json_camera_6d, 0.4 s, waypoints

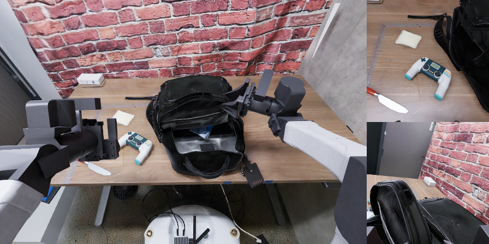R 140 -72 605, -88 -32 35, 44 -82 35, 42. L -224 79 492, 0 -11 99, 100 -3 -1, 74. Camera 632, -2 -69 -73
{"right": {"position": [0.140, -0.072, 0.605], "rotation": [-0.175, -0.465, -0.868, 0.445, -0.824, 0.351], "gripper": 0.042}, "left": {"position": [-0.224, 0.079, 0.492], "rotation": [-0.032, -0.994, -0.108, 0.999, -0.031, -0.006], "gripper": 0.074}}

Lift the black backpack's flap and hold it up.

{"right": {"position": [0.134, -0.077, 0.601], "rotation": [-0.161, -0.460, -0.873, 0.455, -0.820, 0.348], "gripper": 0.034}, "left": {"position": [-0.224, 0.079, 0.492], "rotation": [-0.032, -0.994, -0.108, 0.999, -0.031, -0.006], "gripper": 0.074}}
